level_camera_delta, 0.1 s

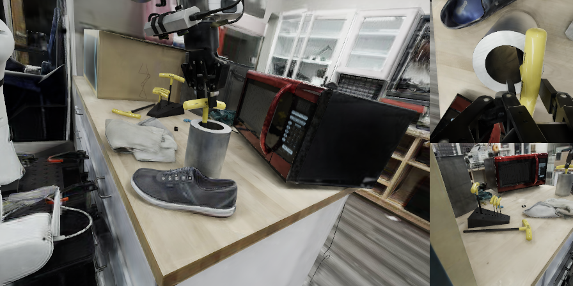R -1 95 499, 26 97 1, -69 18 70, 34. Camera 297, 7 36 93, 98 -19 0

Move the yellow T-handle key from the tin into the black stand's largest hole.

R499499500500500500466
